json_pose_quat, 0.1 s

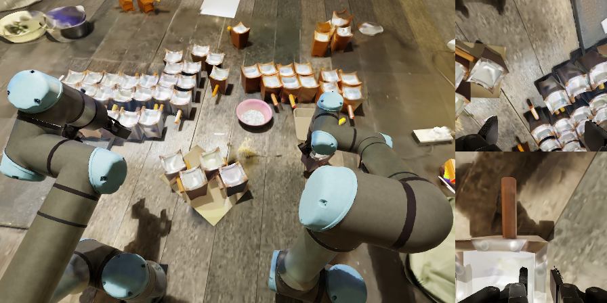R 507 -297 107, 3 -6 -100, -39 92 -6, 25. L 372 368 415, 49 -2 -87, 45 86 23, 87. Camera -101 21 1009, 55 2 -83, 5 -100 1
{"right": {"position": [0.507, -0.297, 0.107], "rotation": [0.006, -0.202, 0.979, -0.031], "gripper": 0.025}, "left": {"position": [0.372, 0.368, 0.415], "rotation": [0.248, 0.258, 0.932, 0.057], "gripper": 0.087}}

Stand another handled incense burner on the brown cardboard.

{"right": {"position": [0.506, -0.297, 0.107], "gripper": 0.000}}
